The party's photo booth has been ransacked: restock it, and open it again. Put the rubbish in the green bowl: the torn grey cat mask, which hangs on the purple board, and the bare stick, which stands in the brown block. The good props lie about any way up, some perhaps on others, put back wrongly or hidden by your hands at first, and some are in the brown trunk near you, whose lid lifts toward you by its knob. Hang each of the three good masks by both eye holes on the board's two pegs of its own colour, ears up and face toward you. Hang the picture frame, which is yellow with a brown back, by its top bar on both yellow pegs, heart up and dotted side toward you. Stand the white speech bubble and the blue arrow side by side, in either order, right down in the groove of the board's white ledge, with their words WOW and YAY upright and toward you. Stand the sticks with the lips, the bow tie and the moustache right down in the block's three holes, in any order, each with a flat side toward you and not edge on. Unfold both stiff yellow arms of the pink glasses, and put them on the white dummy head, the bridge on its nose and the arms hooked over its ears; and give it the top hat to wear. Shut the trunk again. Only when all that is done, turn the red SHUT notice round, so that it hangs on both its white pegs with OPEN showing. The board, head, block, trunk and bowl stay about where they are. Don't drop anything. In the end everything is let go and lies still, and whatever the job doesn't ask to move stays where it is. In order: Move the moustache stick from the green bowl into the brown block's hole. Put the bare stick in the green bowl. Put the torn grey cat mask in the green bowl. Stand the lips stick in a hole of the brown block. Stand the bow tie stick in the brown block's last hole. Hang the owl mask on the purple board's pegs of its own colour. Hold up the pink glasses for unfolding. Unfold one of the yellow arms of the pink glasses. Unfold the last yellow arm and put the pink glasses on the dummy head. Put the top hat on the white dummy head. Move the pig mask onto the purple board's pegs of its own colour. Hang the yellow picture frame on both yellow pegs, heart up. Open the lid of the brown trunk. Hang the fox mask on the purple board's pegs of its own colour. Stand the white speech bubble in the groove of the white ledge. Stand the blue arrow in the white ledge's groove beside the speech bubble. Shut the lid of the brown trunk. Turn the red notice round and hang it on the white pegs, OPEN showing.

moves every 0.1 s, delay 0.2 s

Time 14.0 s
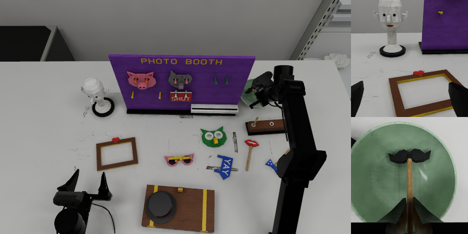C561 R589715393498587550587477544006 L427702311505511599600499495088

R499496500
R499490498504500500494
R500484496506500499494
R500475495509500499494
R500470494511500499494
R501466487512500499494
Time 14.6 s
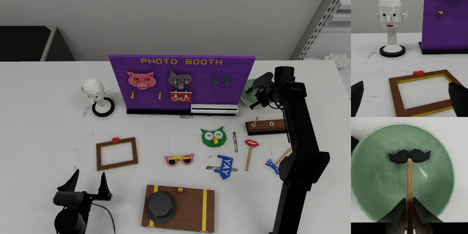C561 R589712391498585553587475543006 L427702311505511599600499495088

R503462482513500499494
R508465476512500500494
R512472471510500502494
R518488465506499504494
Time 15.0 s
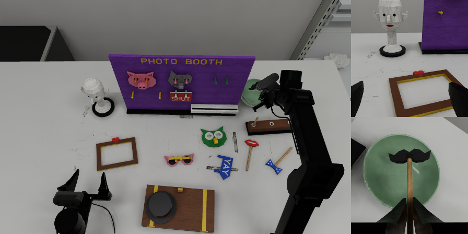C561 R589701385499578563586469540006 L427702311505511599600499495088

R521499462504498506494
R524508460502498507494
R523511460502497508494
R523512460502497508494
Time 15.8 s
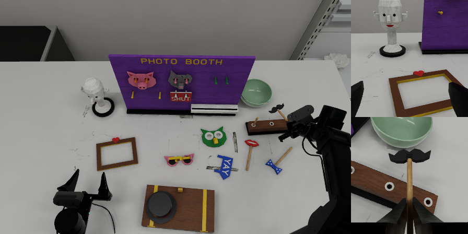C561 R606704356486573567590481539006 L427702311505511599600499495088

R521514456501496509494
R520514456501496509494
R519513456501496508494
R518514456501496509494
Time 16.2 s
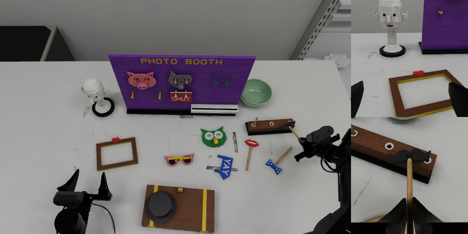C561 R615710340477571566591492541006 L427702311505511599600499495088

R518515456500496509494
R517516456500496509494
R517514457501496509494
R514512465502496508494
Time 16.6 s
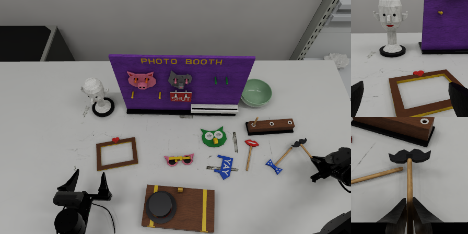C561 R625716324468569566590501543006 L427702311505511599600499495088

R510512473502496506494
R503511484502497504494
R500509492502498502494
R497506498
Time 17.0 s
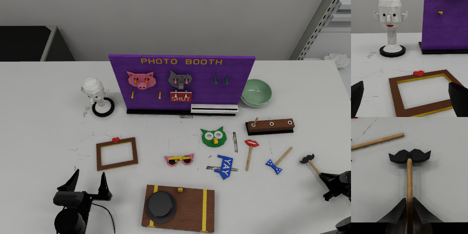C561 R631722312461566564589508545006 L427702311505511599600499495088

R496504499
R496501499
R497500498
R497500498
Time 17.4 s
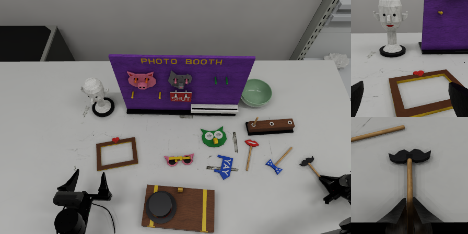C561 R632726311460565565588508547006 L427702311505511599600499495088

R496500498
R497500498
R498500498
R498500498
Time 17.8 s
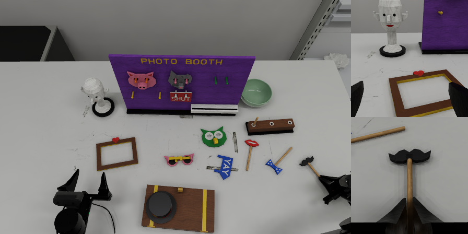C561 R631726311459564565588508547006 L427702311505511599600499495088

R499501498
hold
hold
hold
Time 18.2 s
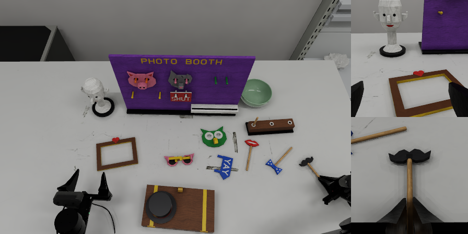C561 R631726311459564565588509547006 L427702311505511599600499495088

R500501500500500500515
R500500500500500500515
R500500500500500500512
R502501500
R502501500
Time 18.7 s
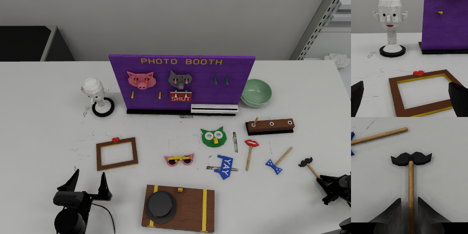C561 R630725310458563565588510547018 L427702311505511599600499495088

R502501500
hold
hold
hold
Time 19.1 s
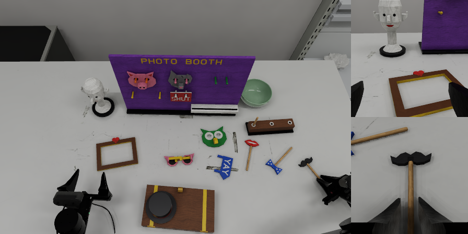C561 R630725310458563565588509547019 L427702311505511599600499495088

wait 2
R502498498500500500505
R503495495500500500505
R506490490498500500500
R507484487
R505481489493498501500
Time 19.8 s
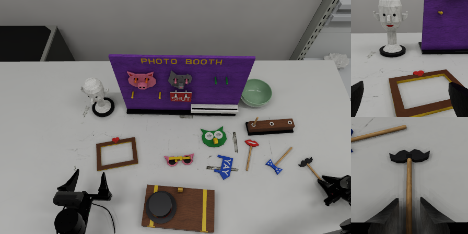C561 R631725310459564565588508547024 L427702311505511599600499495088

R501480492488496502500
R496485499479494500500
R491490504472493500500
R488492507468494496500
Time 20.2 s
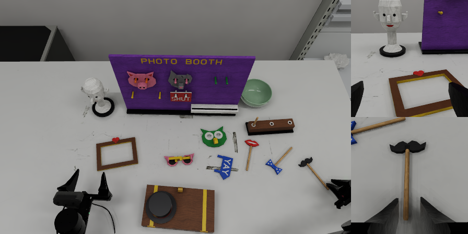C561 R636721305460574554587512548024 L427702311505511599600499495088

R488493506467496493500
R489493506468497488500
R490494506469498484500
R490494506472499479500
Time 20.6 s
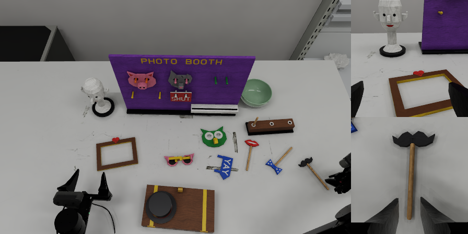C561 R634719307466592517584522549024 L427702311505511599600499495088

R491493507476499476500
R493493507481500476500
R494494506485500477500
R495495504490501483500
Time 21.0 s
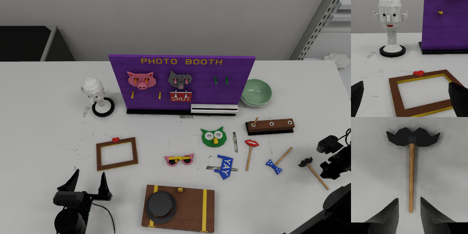C561 R632717310495598482587513547024 L427702311505511599600499495088

R495496503494501488500
R496498500497501495500
R495499499
R495500499
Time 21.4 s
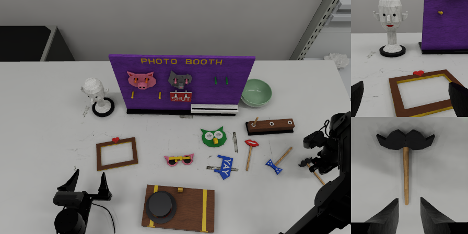C561 R631716312517594471588499547024 L427702311505511599600499495088

R494499500
R494499500
R494499500
R495499500
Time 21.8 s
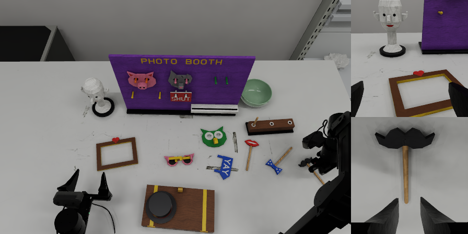C561 R631716312518594470588499547024 L427702311505511599600499495088

R496499500
R498499500
hold
hold
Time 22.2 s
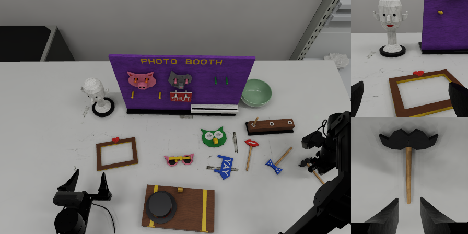C561 R630716312517594469588500547024 L427702311505511599600499495088

hold
R500503500
R501506499
R502511498
R503515497501501500500
R504516497
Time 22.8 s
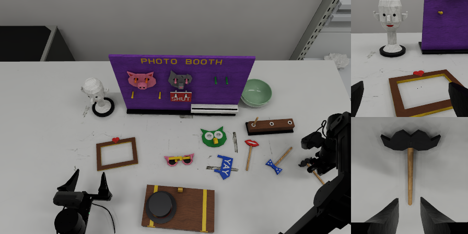C561 R630717311516594469588500547024 L427702311505511599600499495088

R504514497
R503511498
R503508498
R503508499
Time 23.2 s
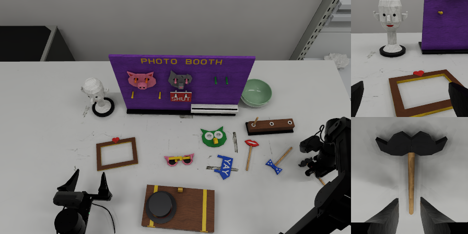C561 R630722310516594469589500546024 L427702311505511599600499495088

R503508498
R503508498
R503507498
R503506499
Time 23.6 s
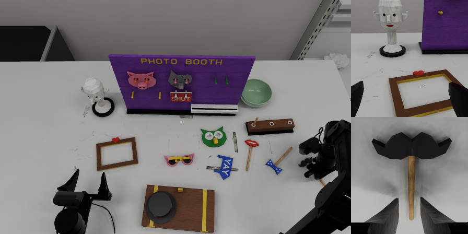C561 R631725309516594470589500546024 L427702311505511599600499495088

R502504499
R502504499
R502504499500500500475
R503504499499500500475
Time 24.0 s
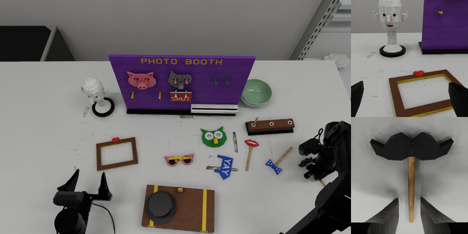C561 R631726309516594470589500546024 L427702311505511599600499495088

R503504500500500500488
R503504501500500499495
R503503500500500499495
R502503500500500500495
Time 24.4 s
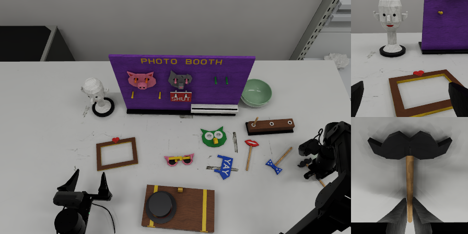C561 R631726309515594470589500546006 L427702311505511599600499495088

R502503500
R502503500
R502503500
R502503500
R502503500
R502503500
R502503500
R502503500
R502503500
R502503500
R502503500
R502503500
R502503500
R502500500
R502496499
R502488500
R501480501
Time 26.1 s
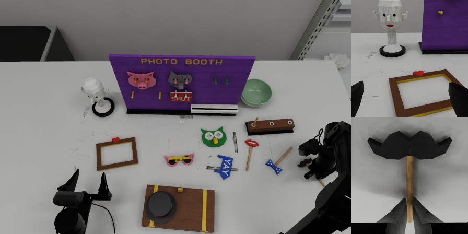C561 R631726309515594470589501547006 L427702311505511599600499495088

R497474503505503500495
R494473505510506500495
R491476513520510501495
R490481519527513502495
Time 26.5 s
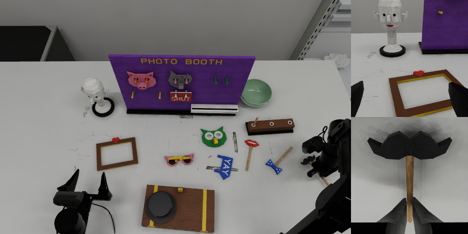C561 R632722309516595472589499546006 L427702311505511599600499495088

R488485525533515503495
R487486529536515504495
R487485532538514505495
R488484534539512506495
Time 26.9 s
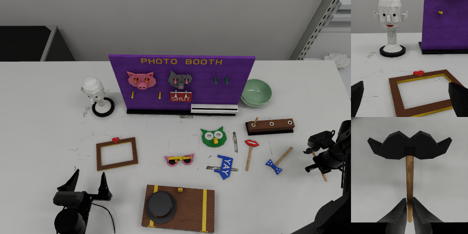C561 R628714316512599504595488527006 L427702311505511599600499495088

R488483535540510507495
R488481535541507508495
R487478536541504508495
R487475537542501508495
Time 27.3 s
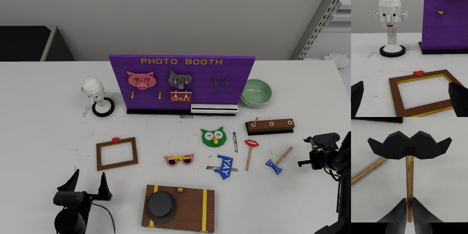C561 R622711326507588546599488507006 L427702311505511599600499495088

R487474538540498507495
R488473538539495506495
R490475536531495504495
R491479534524495503495
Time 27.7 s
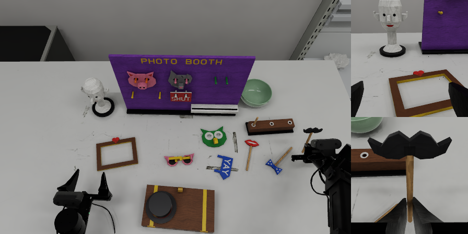C561 R617707338500558582600497502006 L427702311505511599600499495088

R494485526515497501495
R496490517508498500495
R498492509504499499495
R498492505
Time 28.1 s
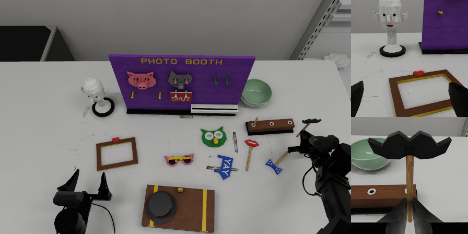C561 R615703348495536593600501506006 L427702311505511599600499495088

R499491504
R499491503
R500491503
R500491503
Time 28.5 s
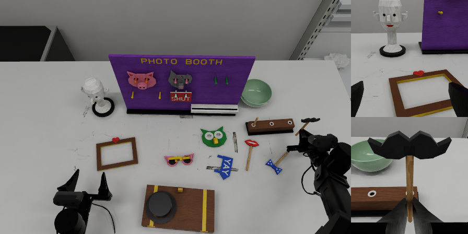C561 R615703349494536593600501506006 L427702311505511599600499495088

R500493502
R500496501
R499498501
hold
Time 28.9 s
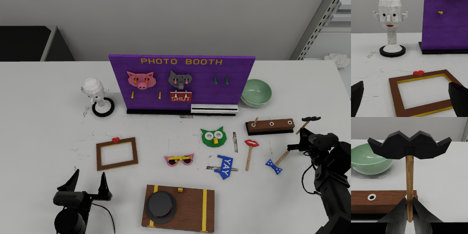C561 R615702350494534594600500506006 L427702311505511599600499495088

hold
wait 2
R501500503
R501501505
R500502512
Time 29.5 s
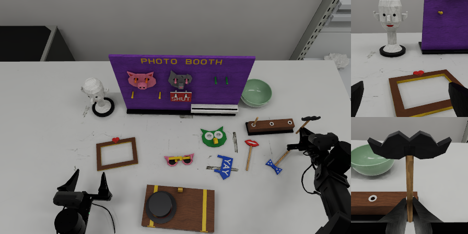C561 R614701350494534594600500507006 L427702311505511599600499495088

R499504517500500501495
R498505522
R499506524
R499507522500500501495
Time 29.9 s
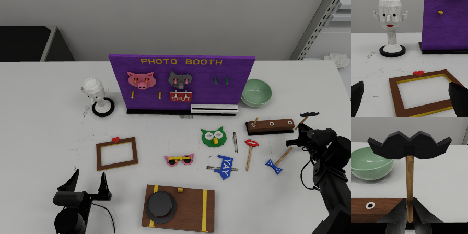C561 R614701354494533594600500507006 L427702311505511599600499495088

R500508519
R500510513
R500512508
R500514504
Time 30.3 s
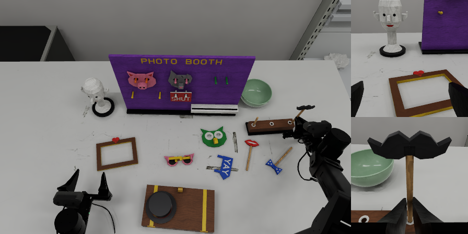C561 R614703362493533594600500508006 L427702311505511599600499495088

R500515502
R500516500
R499518499
R499520498
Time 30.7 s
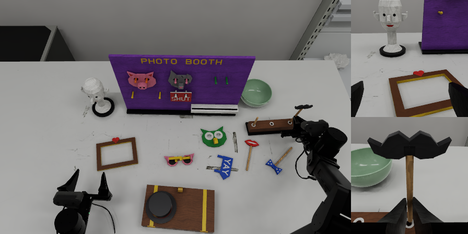C561 R614706365493531595600500507006 L427702311505511599600499495088

R499522496497501502495
R499525495495501502495
R499526495494501503495
R499526495493501503495
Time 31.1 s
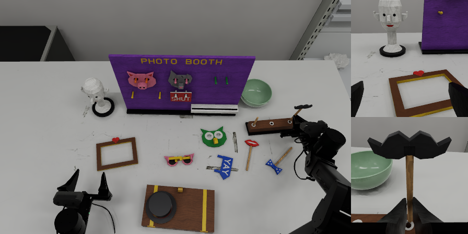C561 R614706366493526596600497508006 L427702311505511599600499495088

R500527494493501503495
R500527494492502503495
R500527493491502503495
R500527493491502503495
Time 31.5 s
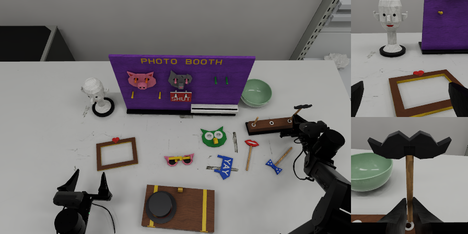C561 R614706367492524597600496509006 L427702311505511599600499495088

R500527493491502503495
R500527493491502503495
R500527493491502503495
R500526493491502503495
R500526493491502503495
R500526493491502504495
R500526493491502504495
R500525493491502503495
R500525493491502503495
R500525493491502503495
R500525493491502504495
R500525493491502504495
R500525493491502503495
R500525493491502503495
R500500500500500500495
hold
R500502500
R500502499
R500501499
R500500500
R500497499497500500495
R500495499496499501495
R499494499494499501495
R499492500494498502495
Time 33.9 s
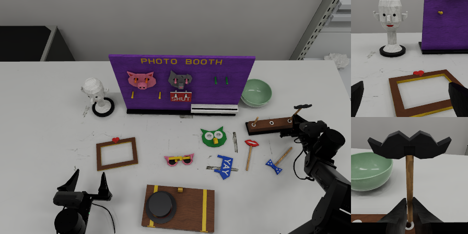C561 R614706366492526596600497509006 L427702311505511599600499495088

R499492500496498501495
R499488501499498500495
R499486502502498499495
R499486503504498499495
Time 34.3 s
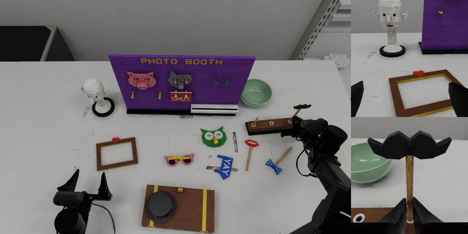C561 R614708365491537593600502509006 L427702311505511599600499495088

R499485503505498498495
R499485503505498498495
R499485503505498499495
R499487503505498499495
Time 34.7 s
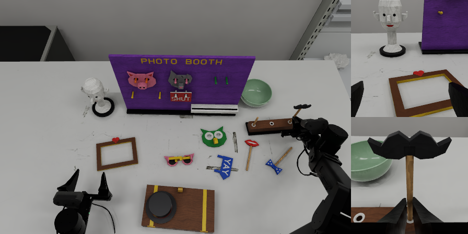C561 R614708365491538592600502509006 L427702311505511599600499495088

R499489503504498499495
R500492502503499499495
R501496501
hold
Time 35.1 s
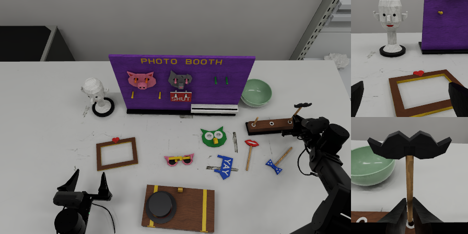C561 R613706366489535593599501511006 L427702311505511599600499495088

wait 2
R501501499
R501502497500502500495
R501503496499503500495
R501504495499504500495
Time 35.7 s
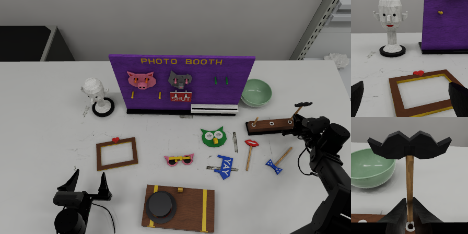C561 R613704366489534593599500511006 L427702311505511599600499495088

R500504497
R499503499
R498503500
R498505499
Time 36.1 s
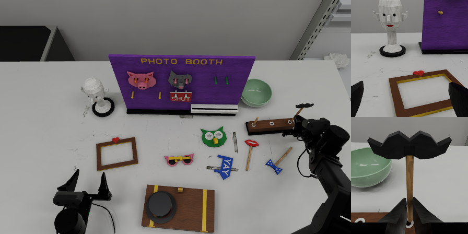C561 R614704365493534594600500508006 L427702311505511599600499495088

R498507499
R499509500
R499512500
R499514500
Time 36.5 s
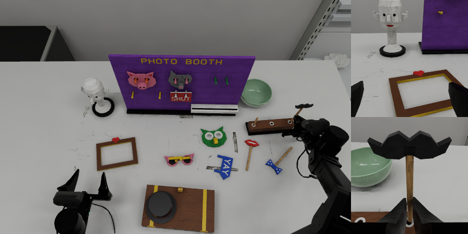C561 R614705365493534594600499508006 L427702311505511599600499495088

R499515500
R499516499
R500513499
R500511499
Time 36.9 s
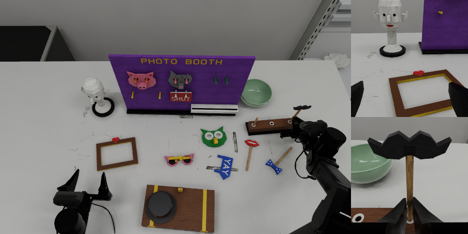C561 R614708365492533594600500508006 L427702311505511599600499495088

R500511499
R500512499
R500510499
R500509499
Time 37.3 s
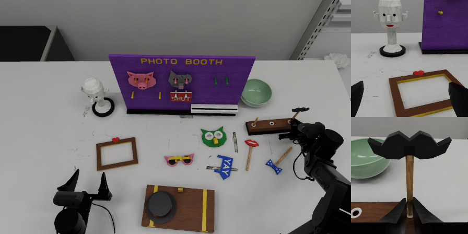C561 R614712365493534594600500508006 L427702311505511599600499495088

R500506499
R500505499
R500505499
R500505499
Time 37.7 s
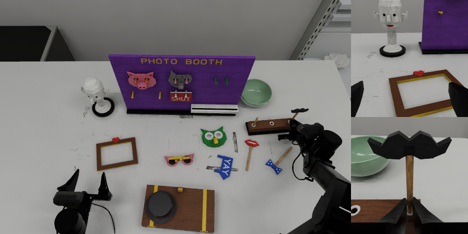C561 R614713365493533594600500508006 L427702311505511599600499495088

R500505499
R500505499
R500504499
R500504499
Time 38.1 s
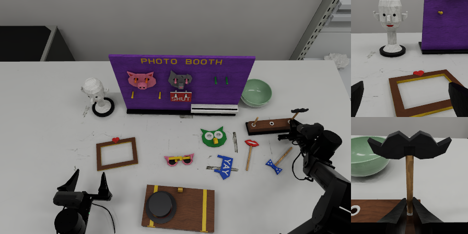C561 R614713365493533594600499508006 L427702311505511599600499495088

R500504499
R500504499
R500503499
R500503499
R500503499
R500503499
R500502499
hold
R500501500500500500514
R500502500499500500513
R500501500500500500510
R501491502503500499500
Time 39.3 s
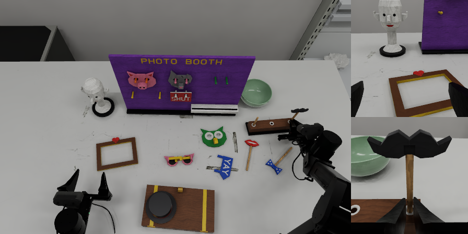C561 R613715365492535593600501508012 L427702311505511599600499495088

R501491502503499499500
R501492502503499499500
R500493502
R499494502
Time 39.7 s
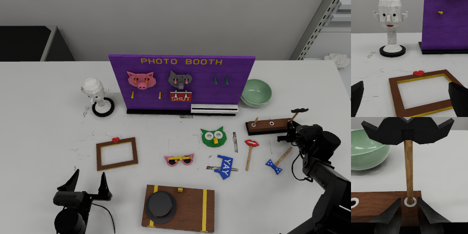C561 R614716364493536593600501507017 L427702311505511599600499495088

R499496501
R500497501
hold
hold
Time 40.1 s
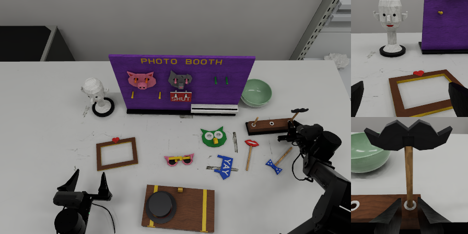C561 R614715364492535593600501508017 L427702311505511599600499495088

hold
hold
R500499496500500500505
R500498492500500500505
R499496484
